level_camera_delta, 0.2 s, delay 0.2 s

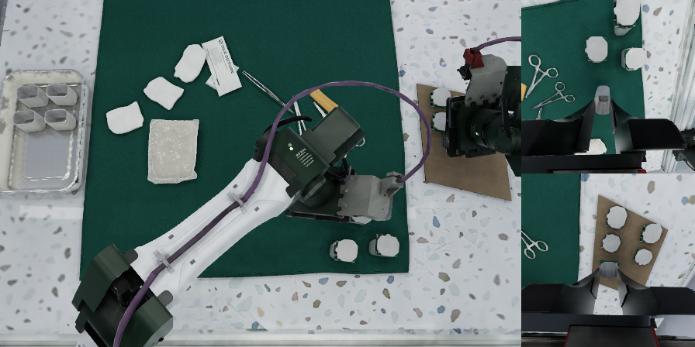R 339 785 259, -9 87 48, 99 1 17, 34. L 74 759 135, 39 91 -12, -19 -4 -98, 28. Camera 843, -2 97 24, 100 2 0

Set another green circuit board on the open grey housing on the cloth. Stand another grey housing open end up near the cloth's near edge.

R500500500500500500489 L536536496505497500487
